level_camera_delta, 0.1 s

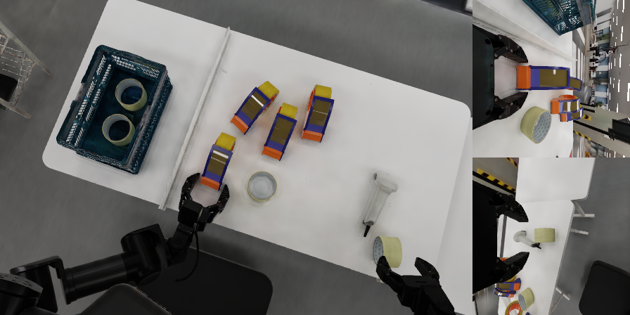R 435 1148 -50, 3 87 50, -100 0 6, 80. L -56 1280 173, 35 48 81, 92 -1 -39, 79. Camera 1293, 1 98 19, 100 -1 0

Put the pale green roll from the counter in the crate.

R500500500500500500501 L494477486500500500501
